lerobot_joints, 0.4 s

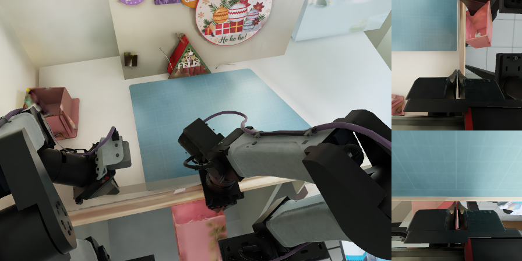R joints 31 74 21 -30 4 31, 122 -90 -31, 15 1 -99, 0 -100 -1, 3. L joints 15 84 41 -65 44 111, 178 122 46, -3 -72 -69, -100 -1 5, 1. Camera -120 28 706, 52 -13 -85, -21 -98 2
{"right_j1.pos": 30.9, "right_j2.pos": 73.5, "right_j3.pos": 21.3, "right_j4.pos": -29.9, "right_j5.pos": 4.2, "right_j6.pos": 30.6, "right_grip.pos": 3, "left_j1.pos": 15.0, "left_j2.pos": 84.3, "left_j3.pos": 41.4, "left_j4.pos": -64.9, "left_j5.pos": 43.6, "left_j6.pos": 110.8, "left_grip.pos": 2}

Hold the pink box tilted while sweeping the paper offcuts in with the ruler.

{"right_j1.pos": 30.9, "right_j2.pos": 73.5, "right_j3.pos": 21.2, "right_j4.pos": -29.9, "right_j5.pos": 4.2, "right_j6.pos": 30.6, "right_grip.pos": 0, "left_j1.pos": 15.1, "left_j2.pos": 84.7, "left_j3.pos": 41.4, "left_j4.pos": -64.8, "left_j5.pos": 43.7, "left_j6.pos": 111.5, "left_grip.pos": 0}
